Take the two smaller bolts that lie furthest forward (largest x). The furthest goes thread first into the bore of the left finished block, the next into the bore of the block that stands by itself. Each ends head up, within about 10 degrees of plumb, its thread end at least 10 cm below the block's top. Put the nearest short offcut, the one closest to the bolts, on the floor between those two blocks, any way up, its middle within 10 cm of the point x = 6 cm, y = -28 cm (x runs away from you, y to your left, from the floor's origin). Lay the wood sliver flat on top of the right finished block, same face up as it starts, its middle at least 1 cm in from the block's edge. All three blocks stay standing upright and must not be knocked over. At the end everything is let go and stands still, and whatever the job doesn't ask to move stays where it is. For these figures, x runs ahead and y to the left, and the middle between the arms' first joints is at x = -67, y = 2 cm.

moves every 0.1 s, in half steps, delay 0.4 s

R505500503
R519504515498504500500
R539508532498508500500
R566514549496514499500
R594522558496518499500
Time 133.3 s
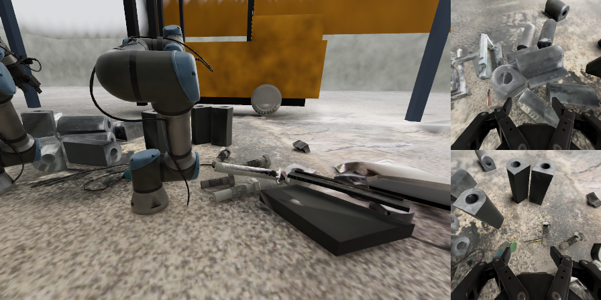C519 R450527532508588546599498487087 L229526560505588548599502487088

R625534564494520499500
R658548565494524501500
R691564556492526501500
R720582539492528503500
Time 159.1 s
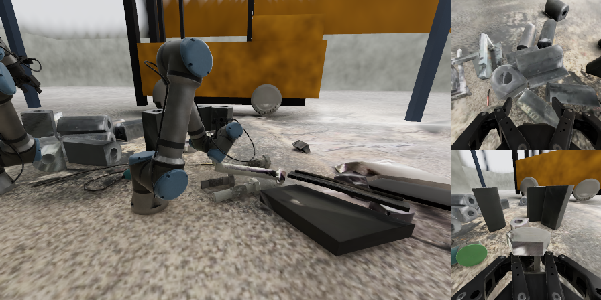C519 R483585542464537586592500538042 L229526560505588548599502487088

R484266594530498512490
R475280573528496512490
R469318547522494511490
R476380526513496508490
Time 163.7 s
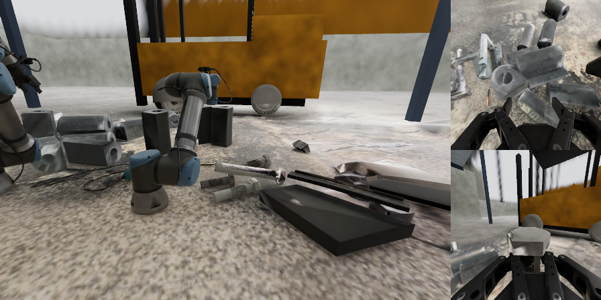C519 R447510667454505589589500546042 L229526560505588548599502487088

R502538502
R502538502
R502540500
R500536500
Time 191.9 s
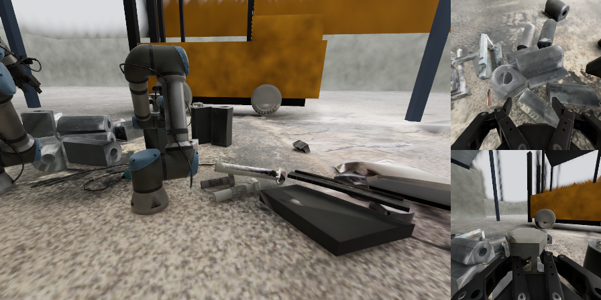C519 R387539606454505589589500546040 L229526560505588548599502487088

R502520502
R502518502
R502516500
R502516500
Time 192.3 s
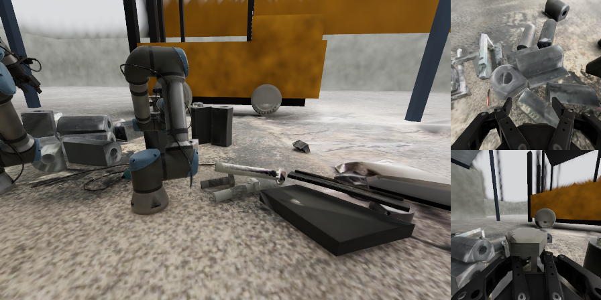C519 R387542606454505589589500546040 L229526560505588548599502487088

R502518500
R502516502
R502514502
R502512500
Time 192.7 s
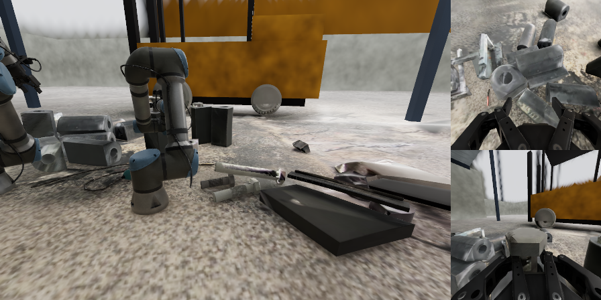C519 R386544606454505589589500546040 L229526560505588548599502487088

R502512500
R504514499
R502514502
R502514500
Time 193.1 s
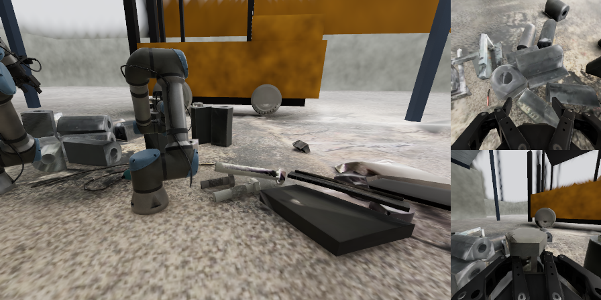C519 R386546606454505589589500546040 L229526560505588548599502487088

R502512502
R504512499
R502512502
R502512500
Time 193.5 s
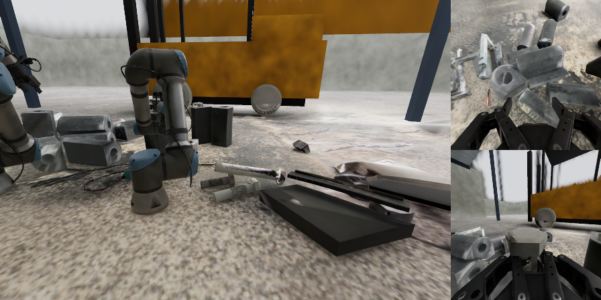C519 R386547606454505589589500546040 L229526560505588548599502487088

R502512502
R502512500
R502512500
R504510499500500498540
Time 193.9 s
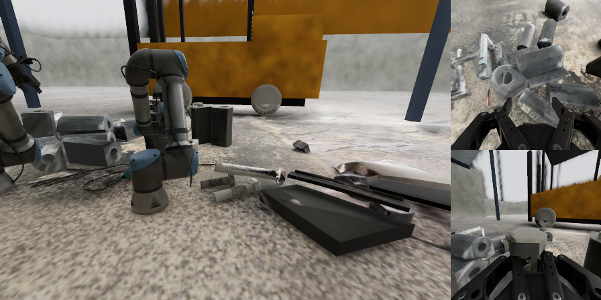C519 R386548606454505589589500546040 L229526560505588548599502487088

R502508502500500498540
R502508502500500498540
R502504500500502500540
R500500500500500500528
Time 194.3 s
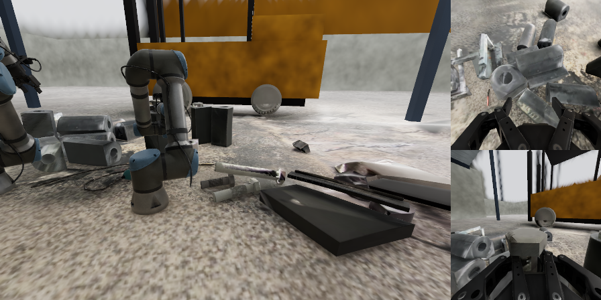C519 R386549606454505589589500546040 L229526560505588548599502487088

R500500500500500500517
R502502500498500500505
R502508502
R500514500
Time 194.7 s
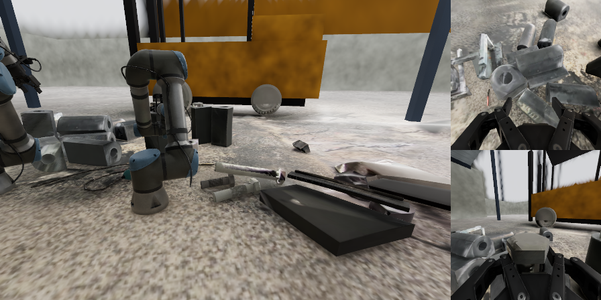C519 R386549606453504588588500547076 L229526560505588548599502487088

R500512502
R500514500
R500514500
R511506480498498498500
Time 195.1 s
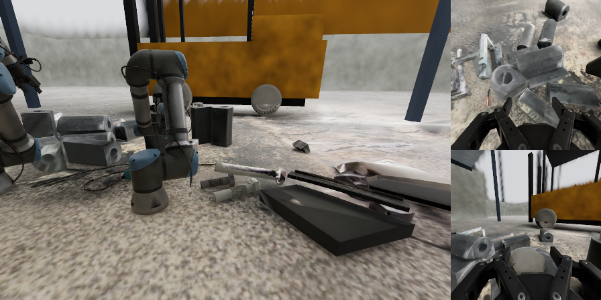C519 R386548606453503588588500547087 L229526560505588548599502487088

R540490429495492497500
R572474362495486497500
R585472313496482499500
R572482311496482499500
R545496360496486499500
R520506434496494499500
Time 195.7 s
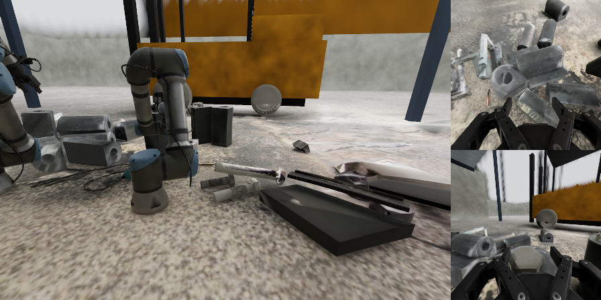C519 R390545598450503587587499550087 L229526560505588548599502487088

R504514483
R500514500
R500514500
R500514502
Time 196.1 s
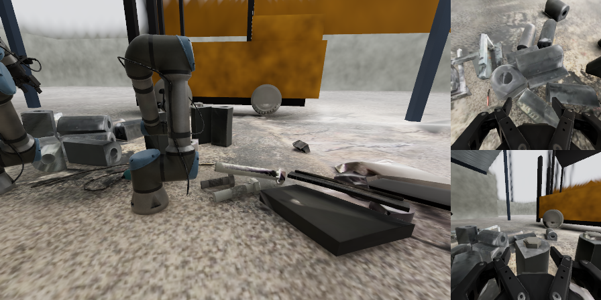C519 R402540569442504581581499558087 L229526560505588548599502487088

R500514502
R500512500
R500512500
R500512500
R500514502
R500514502
R500514500
R498512500
R498512500
R501516504494500501500
R505526509486504502500
R513538518477508508500
R520552527467514511500
R527568534458518517500
R532582540450522518500
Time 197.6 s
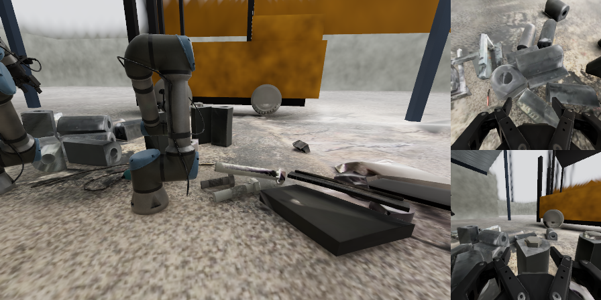C519 R402540568442504581582500558087 L229526560505588548599502487088

R540592538444528521500
R548604535439534524500
R555614528435540524500
R562622519433544524500
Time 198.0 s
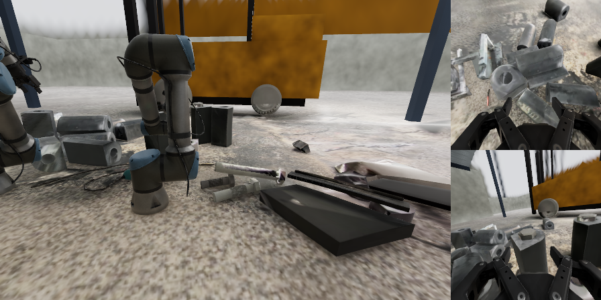C519 R406548573449516584585518549087 L229526560505588548599502487088

R568626506435550522500
R574628493434556520500
R576628478436560516500
R580624466437562514500
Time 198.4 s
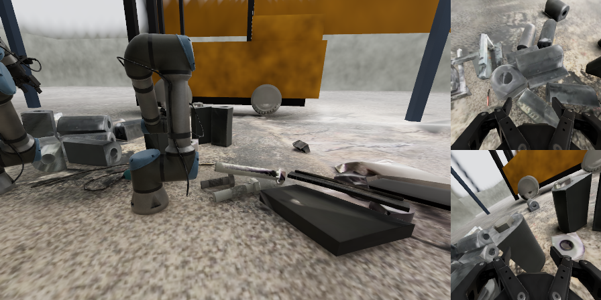C519 R415565579463541583588544518087 L229526560505588548599502487088

R582618451441564509500
R584610441444564505500
R584598430447564500500
R583586423453564495500
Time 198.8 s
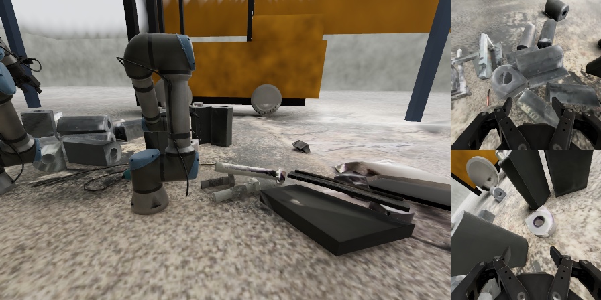C519 R428587578483569571579552468087 L229526560505588548599502487088

R580572417458560490500
R576558416463556485500
R570546418467550485500
R563536422471546484500
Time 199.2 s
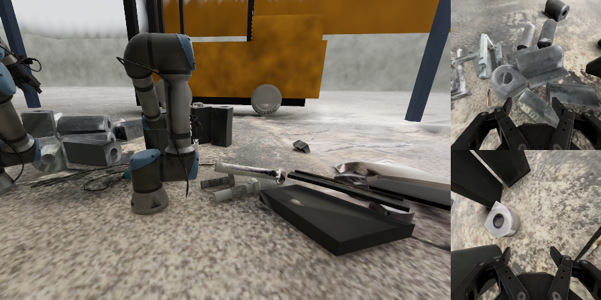C519 R443604568505589546555536425087 L229526560505588548599502487088

R556526429475540484500
R547518436481534485500
R539514448486526486500
R530512457488518490500
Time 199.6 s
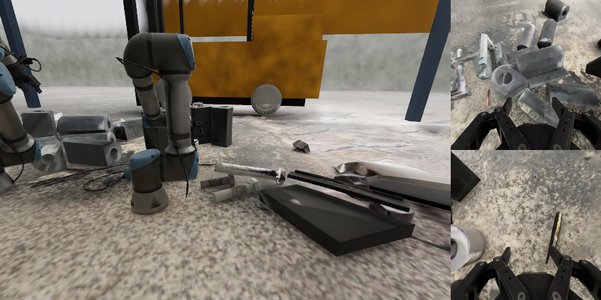C519 R456614555524595521526515405087 L229526560505588548599502487088

R519510469491512491500
R509508482493506497500
R502506490
R503506491
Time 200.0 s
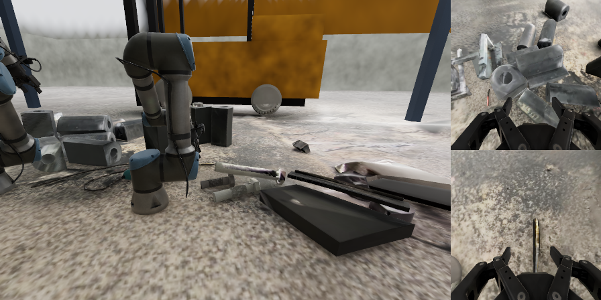C519 R464616545535593506507504400087 L229526560505588548599502487088

R502508490
R502508490
R500508490
R500508490
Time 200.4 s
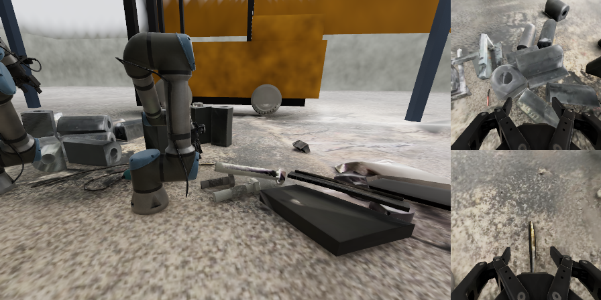C519 R466616543537593503503502400087 L229526560505588548599502487088

R500508490
R500508490
R500508490
R501506492
R501504496
R502504498
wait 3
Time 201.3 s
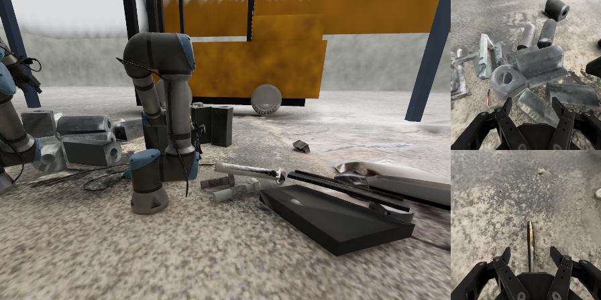C519 R466616542537593502503500400087 L229526560505588548599502487088

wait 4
R502512498500498500460
R502522498500498500460
R504532497500498500460
R502520500500498500471
R502522500500498500486
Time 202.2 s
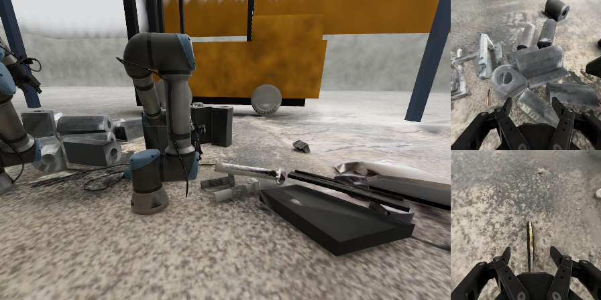C519 R466617542537593501503500400086 L229526560505588548599502487088

R500524500
R500532500
R500520500
R500508500500500500460
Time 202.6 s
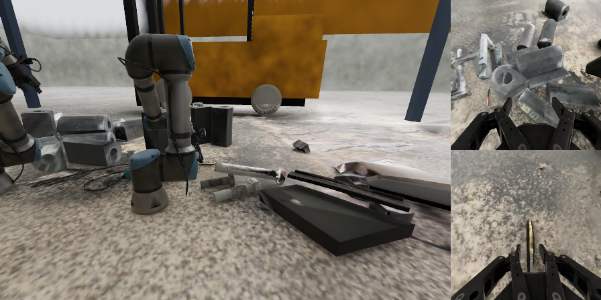C519 R466621542537593502504500400043 L229526560505588548599502487088

R500500500500500500460
R500500500500500500460
R500500500500500500475
R500500500500500500481
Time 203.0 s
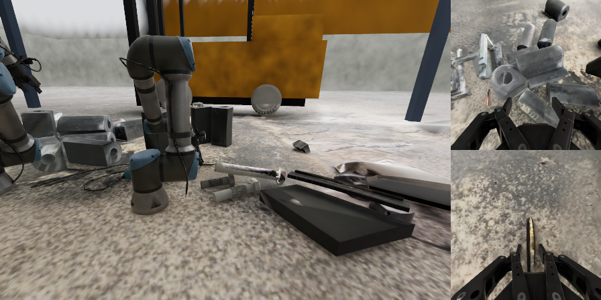C519 R466626542537593502505500400041 L229526560505588548599502487088

R500500500500500500482
R500500500500500500482
hold
hold
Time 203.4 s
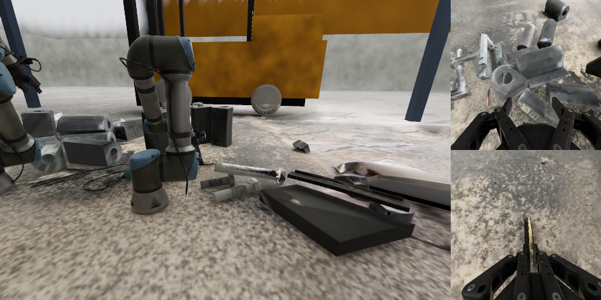C519 R466626542537593502505500400018 L229526560505588548599502487088

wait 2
R500488500
R500476500
R498466502
R498464502
R498464502
R498464502
R499466504
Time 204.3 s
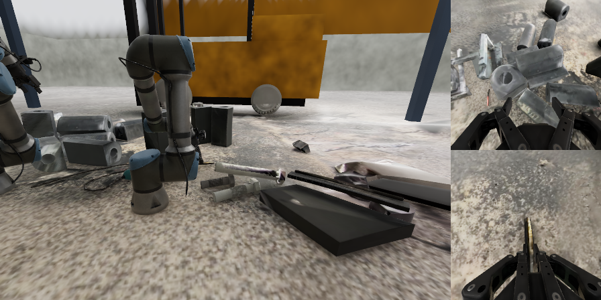C519 R466623541537593501505500400018 L229526560505588548599502487088

R499466504
R500476502
R500488502
hold
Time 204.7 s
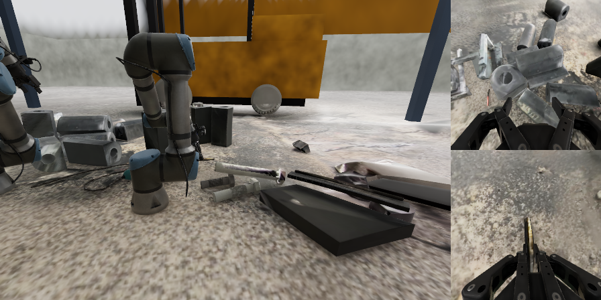C519 R466617541537593501505500400018 L229526560505588548599502487088

hold
hold
R499496508
R500488524500496500490
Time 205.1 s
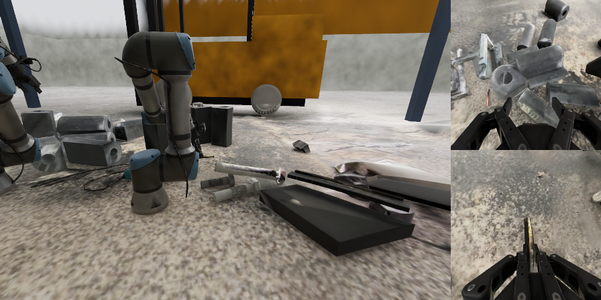C519 R466614542537593502505500400018 L229526560505588548599502487088

R503474548498492502490
R507460572497486505490
R512448593497480507490
R519438610497476507490
R529428623497472507490
R538418632497470507490
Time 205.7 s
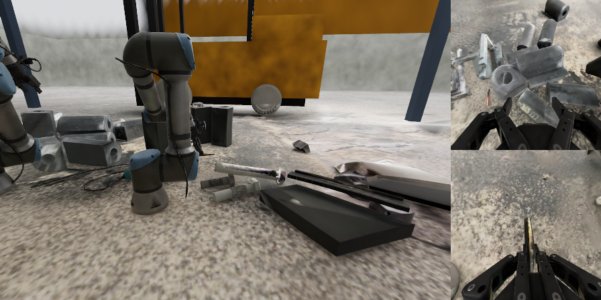C519 R467611547536593502508500400018 L229526560505588548599502487088

R549412636499466506490
R557406637499464506490
R569406631501464506490
R576404624501464504490
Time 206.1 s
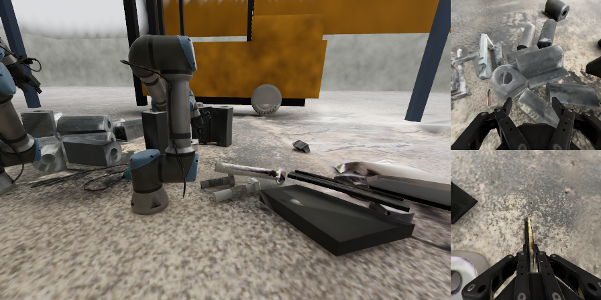C519 R471599568532595506523498403018 L229526560505588548599502487088

R582404613502464502490
R584406600502464500490
R586412586504466499490
R584420572504468499490
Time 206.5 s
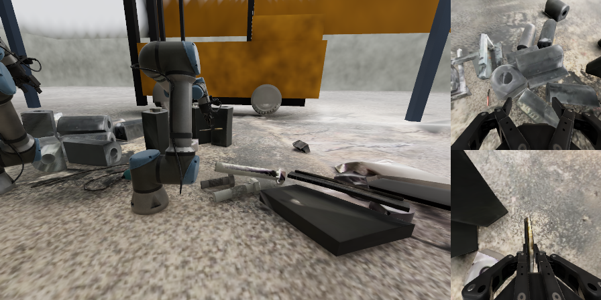C519 R482582593526596512545499411018 L229526560505588548599502487088

R578426559504470497490
R570438546504474497490
R558450534504480497490
R544464524502486498490
